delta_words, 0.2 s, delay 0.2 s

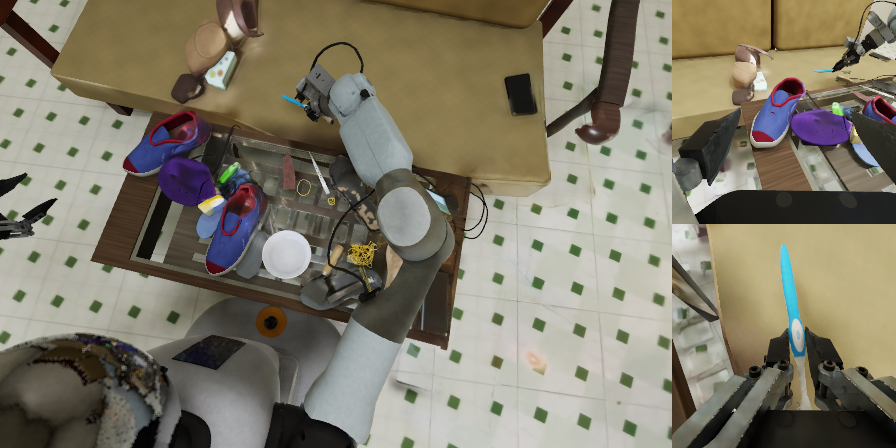R -84 839 572, -41 79 46, 60 -16 79, 14. L -601 615 235, 55 29 78, 82 -4 -56, 92. Camera 945, 0 97 25, 100 0 0

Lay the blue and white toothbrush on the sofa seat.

R right 26 down 52 away 42 tipnear 2 cw 18 close 14
